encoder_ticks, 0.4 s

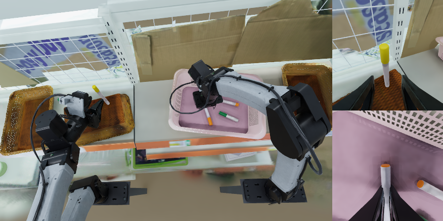R joints 33 116 79 -45 4 21, 341 -100 18, 15 3 -99, 20 -98 0, 11. L joints 14 49 20 5 28 12, 305 304 164, 90 -26 -35, -29 -96 -1, 43. Camera 10 11 760, 38 6 -92, -2 -100 -7
2423,3363,2947,1532,2088,2291,11,2208,2602,2280,2106,2370,2190,43

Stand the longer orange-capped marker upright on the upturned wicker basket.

2419,3329,3033,1411,2080,2294,0,2150,2521,2233,2184,2460,2247,44
